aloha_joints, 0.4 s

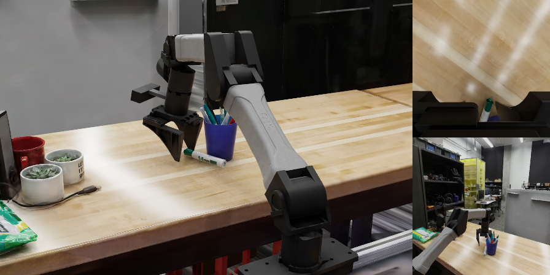R joints -6 149 140 -74 -8 -41, 492 -56 19, 13 13 -98, 58 -82 -3, 74. Camera -572 520 490, 81 -48 -34, -51 -86 2
[-0.103, 2.608, 2.448, -1.293, -0.137, -0.708, 1.00]

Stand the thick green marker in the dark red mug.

[-0.104, 2.608, 2.448, -1.293, -0.137, -0.709, 0.00]
